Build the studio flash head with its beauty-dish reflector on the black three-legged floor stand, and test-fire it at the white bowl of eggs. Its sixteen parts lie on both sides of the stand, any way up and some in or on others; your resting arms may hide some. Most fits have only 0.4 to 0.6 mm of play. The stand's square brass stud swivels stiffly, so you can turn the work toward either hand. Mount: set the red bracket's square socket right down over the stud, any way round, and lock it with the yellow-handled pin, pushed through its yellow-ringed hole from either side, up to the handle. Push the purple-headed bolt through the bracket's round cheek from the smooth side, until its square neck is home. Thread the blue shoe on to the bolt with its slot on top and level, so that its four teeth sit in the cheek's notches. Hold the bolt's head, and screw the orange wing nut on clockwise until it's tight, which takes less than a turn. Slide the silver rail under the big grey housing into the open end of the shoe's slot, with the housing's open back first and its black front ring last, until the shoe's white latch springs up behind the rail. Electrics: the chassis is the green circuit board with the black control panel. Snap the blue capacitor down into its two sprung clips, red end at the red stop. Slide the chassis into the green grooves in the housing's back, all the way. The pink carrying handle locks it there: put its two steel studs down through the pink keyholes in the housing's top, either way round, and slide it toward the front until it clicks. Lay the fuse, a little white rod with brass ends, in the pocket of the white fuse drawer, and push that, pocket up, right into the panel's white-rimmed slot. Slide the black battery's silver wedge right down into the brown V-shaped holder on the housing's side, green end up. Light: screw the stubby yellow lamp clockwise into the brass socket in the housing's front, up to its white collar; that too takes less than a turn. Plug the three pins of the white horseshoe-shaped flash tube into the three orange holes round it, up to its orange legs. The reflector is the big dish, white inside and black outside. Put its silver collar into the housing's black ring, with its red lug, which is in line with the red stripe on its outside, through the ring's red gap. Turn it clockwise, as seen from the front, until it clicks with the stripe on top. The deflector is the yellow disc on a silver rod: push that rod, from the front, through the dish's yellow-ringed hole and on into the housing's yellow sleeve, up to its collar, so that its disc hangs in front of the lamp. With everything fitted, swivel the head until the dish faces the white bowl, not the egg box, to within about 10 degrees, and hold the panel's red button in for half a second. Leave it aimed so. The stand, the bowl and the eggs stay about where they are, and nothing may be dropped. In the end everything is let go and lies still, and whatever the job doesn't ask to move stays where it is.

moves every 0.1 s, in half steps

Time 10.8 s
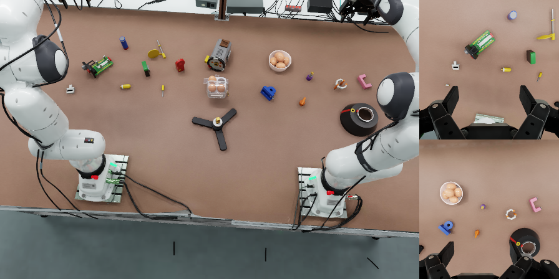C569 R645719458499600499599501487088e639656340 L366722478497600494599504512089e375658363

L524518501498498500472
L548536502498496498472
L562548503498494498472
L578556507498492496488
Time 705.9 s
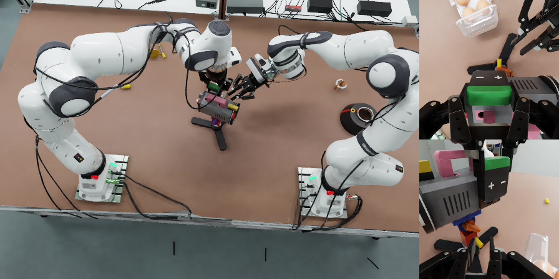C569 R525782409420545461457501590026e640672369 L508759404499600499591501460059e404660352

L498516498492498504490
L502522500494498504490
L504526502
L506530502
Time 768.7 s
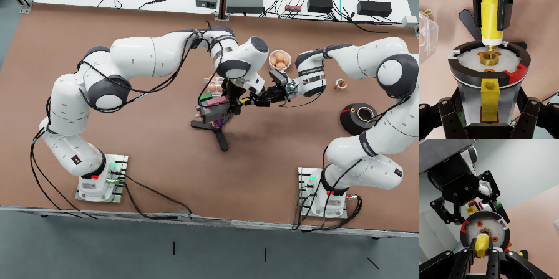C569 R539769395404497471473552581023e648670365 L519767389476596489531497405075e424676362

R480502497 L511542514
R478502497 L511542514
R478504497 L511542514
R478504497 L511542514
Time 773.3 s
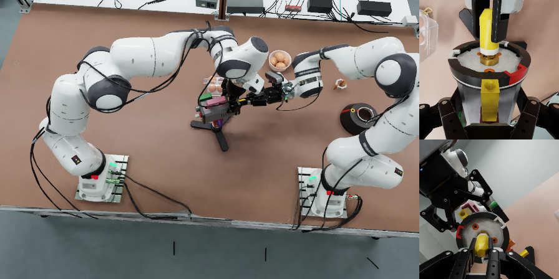C569 R536769395404497472479571567023e647671366 L519766389475596489532497405075e424676362

R486498493356494458490 L513542513
R488498494354494458490 L513542513
R488498494391496468490 L513542513
R488498494389496469490 L513542513
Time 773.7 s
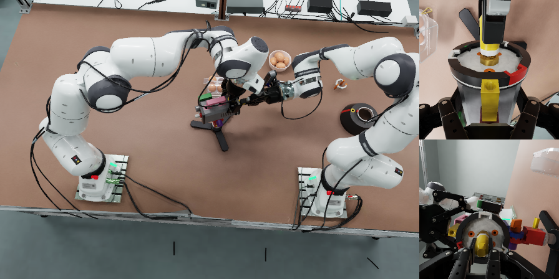C569 R535769395404498473495599509023e647671367 L519766389475596489532497405075e424676362

R490498494378494465490 L513542513
R490498494360494460490 L513542513
R490498494352494458490 L513542513
R490498494348494456490 L513542513
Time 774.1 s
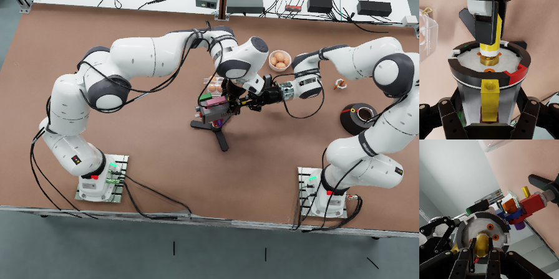C569 R535769395404497472513583446023e646671367 L519766389475596489532497405075e424676362

R490498494352494456490 L513542513
R492498494391496468490 L513542513
R492498496389496467490 L515542513
R492498496378496463490 L515542513
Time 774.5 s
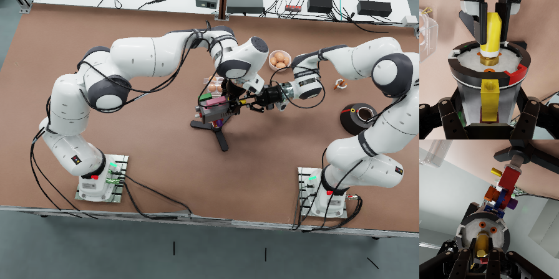C569 R535769394404497472526533409023e645671367 L519766389475596489532497405075e424676362

R492500496358496458490 L515542513
R494500496354496456490 L515542513
R494500496390496464490 L515542513
R494500496388496465490 L515542513
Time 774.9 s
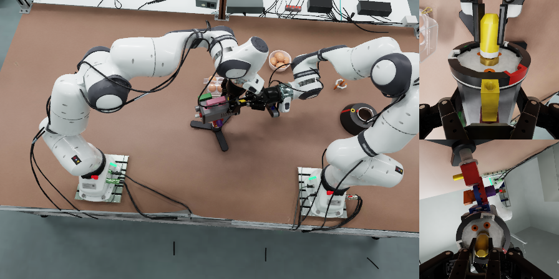C569 R535769394404496471528467410023e645671367 L519766389475596489532497405075e424676362

R496500496378496461490 L515542513
R496500496366496455490 L515542513
R496500496396496464490 L515542513
R498500494392496462490 L515542513
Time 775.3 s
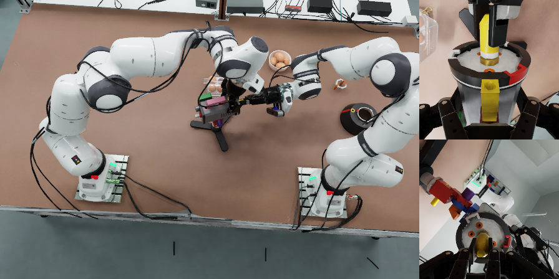C569 R534769395404495471521419445023e644671367 L519767389475596489532497405075e424676362

R498500494382496459490 L515542513
R498500494368494453490 L515542513
R498500494398496462490 L515542513
R500500494394494460490 L515542513
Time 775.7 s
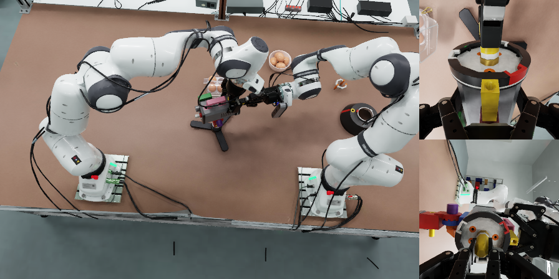C569 R534769395404494472506400499023e644671367 L519767389475596489532497405075e424676362

R500500494380494457490 L515542513
R500500494360494452490 L515542513
R500500492350494448490 L515542513
R500500500500500500490 L513542513
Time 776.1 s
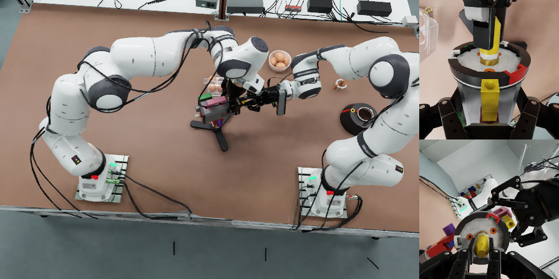C569 R534769395404495472488417555025e643670366 L519767389475596489532498405075e424676363

R500500500500500500475 L513542513
R502498500522502507475 L513542513
R502498500520500507476 L513542513
R502498500510500504490 L513542513
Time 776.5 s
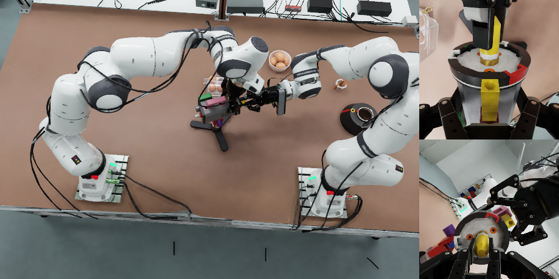C569 R534769395404495472489416553025e642670366 L519767389475596489532498405075e424676363

R502498500506500502490e504500500 L513542513
Re504500500 L513542513
L513542513
R502498500494500498490 L513542513
R502498500486500497490 L513542513
R502498500476498493490 L513542513
R500500500500500500490 L513542513
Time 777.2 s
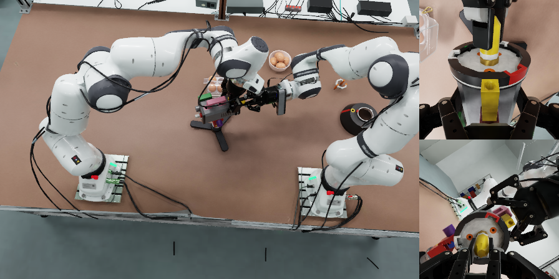C569 R534769395404495472489416553025e642670366 L519767389475596489532498405075e424676363

R500500500500500500490 L513542513
L513542513
L513542513
R500500500502500500514 L513542513
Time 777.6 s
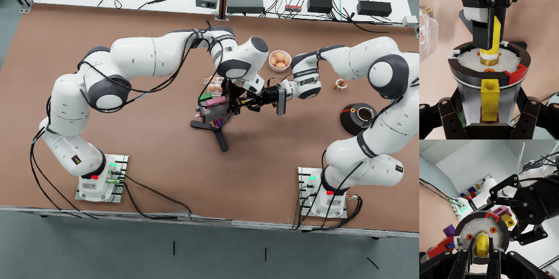C569 R534769395404495472489416553025e642670366 L519767389475596489532498405075e424676363

R500500500502500500512 L513542513
R500500500502500500512 L513542513
R500500500500500500506 L513542513
R506500506 L513542513
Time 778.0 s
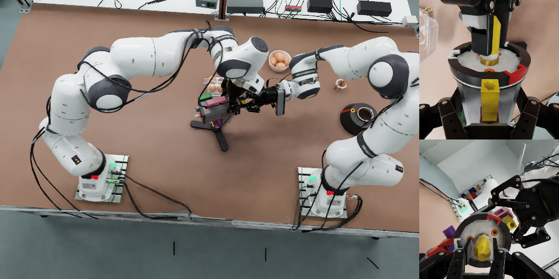C569 R533769394404495471488416553036e642670366 L519767389475596489532498405075e424676363

R508500508 L513542513
R508500508 L513542513
R508500508 L513542513
R506498504 L513542513
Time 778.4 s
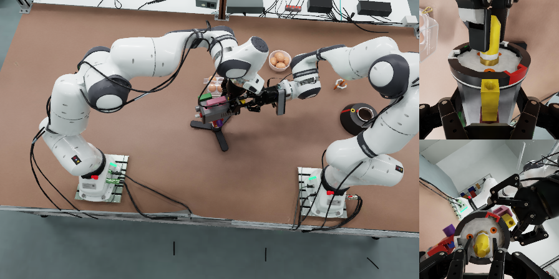C569 R533769395404495472489416553036e643670366 L519767389475596489532498405075e424676363

L513542513
L513542513
R500498496 L513542513
R500498496 L513542513
R516498501 L513542513
R534500507 L513542513
R550500510504498500500 L513542513
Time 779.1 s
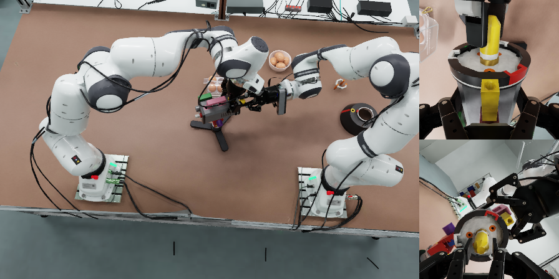C569 R535769396404495473489416553036e644670366 L519767389475596489532498405075e424676363

R563502513508498498500 L513542513
R569504513522498491540 L513542513
R569502513535498485540 L513542513
R571500511547494480540 L513542513
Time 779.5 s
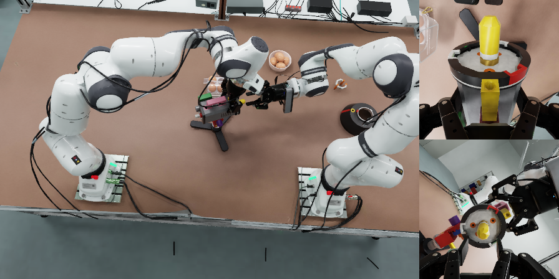C569 R543770400404498474489412546056e646669364 L519767389475596489532498405075e424676363

R576498509553494474527 L513542513
R584502509557492470514 L513542513
R590504510557492468500 L513542513
R600506508557490466500 L513542513
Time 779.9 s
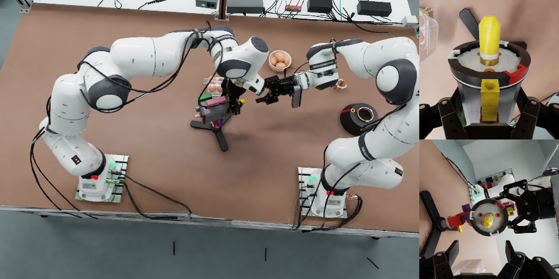C569 R553770405405514473479405523076e644664356 L519767389475596489532498405075e424676363

R606508510557490468500 L513542513
R611510511555488468500 L513542513
R613510513553486468500 L513542513
R586508504539490474500 L513542513
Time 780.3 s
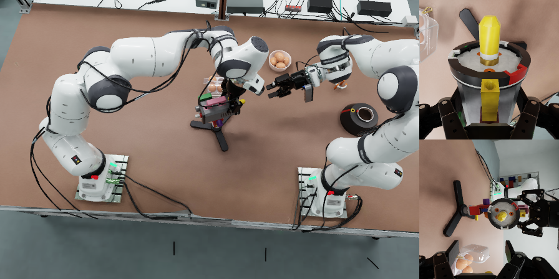C569 R567772409409532474467406497076e642659348 L519767389475596489532498405075e424676363

R584504509537488476500 L513542513
R588506510537486476500 L513542513
R580506509533488479500 L513542513
R587500518535486479500 L513542513
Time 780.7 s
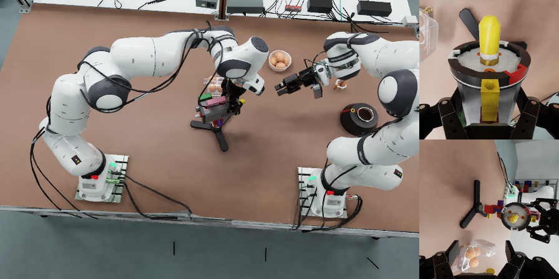C569 R577773411414543475460410481076e641658343 L519767389475596489532498405075e424676363

R593498524537484476500 L513542513
R585498523533486479500 L513542513
R589496526535484479500 L513542513
R593496526535482477500 L513542513
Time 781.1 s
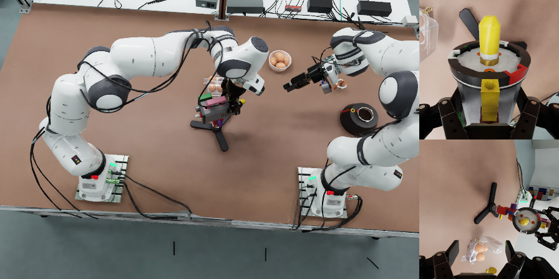C569 R588775415419554476455418465076e641657341 L519767389475596489532498405075e424676363

R587496524533482479500 L513542513
R591496526533482479500 L513542513
R597496528533480479500 L513542513
R591496526531480479500 L513542513
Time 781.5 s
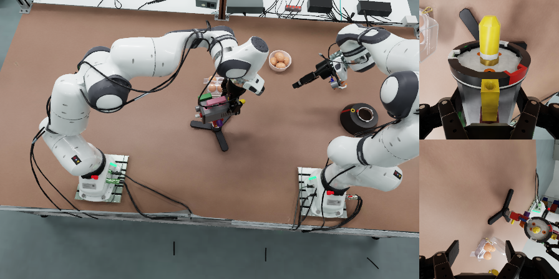C569 R600776420426564478453428450076e642657340 L519767389475596489532498405075e424676363

R595496528531480479500 L513542513
R597496530531478477500 L513542513
R591496526529478479500 L513542513
R595496528529476479500 L513542513
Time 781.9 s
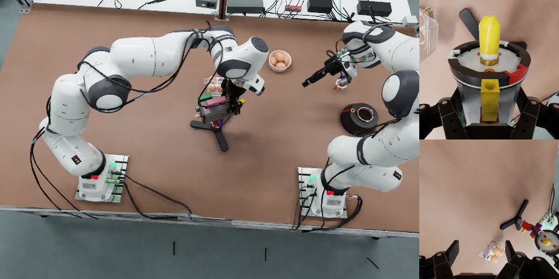C569 R612777424434573481452440436076e643657340 L519767389475596489532498405075e424676363

R597498530529474479500 L513542513
R593498530527476481500 L513542513
R595500532527474481500 L513542513
R597504534527472481500 L513542513
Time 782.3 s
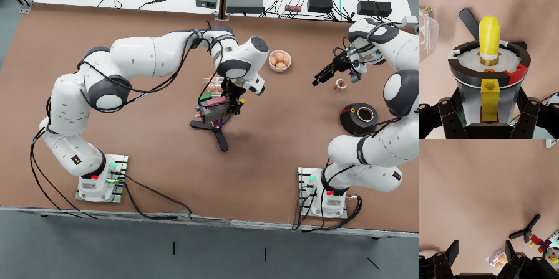C569 R625778428443580484456453424076e644657340 L519767389475596489532498405075e424676363

R589506532523474481500 L513542513
R592508536523472481500 L513542513
R594512538523470481500 L513542513
R586510537521472483500 L513542513
